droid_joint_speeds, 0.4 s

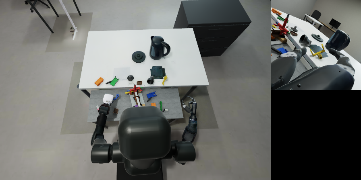R joints 9 -13 -33 -16 9 -10 14, 355 -360 156, 75 66 -2, 57 -64 51, 45, tips -1 95 168, -4 160 182, -10 98 117, -31 99 119, -48 100 120. L joints -15 22 -7 -19 79 -5 -56, 416 258 -15, 3 17 -99, 96 -28 -2, 30, tips -7 110 158, -6 166 167, 8 110 110, 33 113 109, 41 114 111. Camera 40 24 1092, 40 1 -92, -2 -100 -2

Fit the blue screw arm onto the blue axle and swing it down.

[0.00, 0.00, 0.00, 0.00, 0.00, 0.00, 0.00, 0.44, 0.000, 0.000, 0.000, 0.000, 0.000, 0.000, 0.000, 0.000, 0.000, 0.000, 0.000, 0.000, 0.000, 0.000, 0.000, 0.00, 0.48, 0.00, -0.09, -0.96, -0.19, 0.17, 1.00, 0.000, 0.000, 0.000, 0.000, 0.000, 0.000, 0.000, 0.000, 0.000, 0.000, 0.000, 0.000, 0.000, 0.000, 0.000]
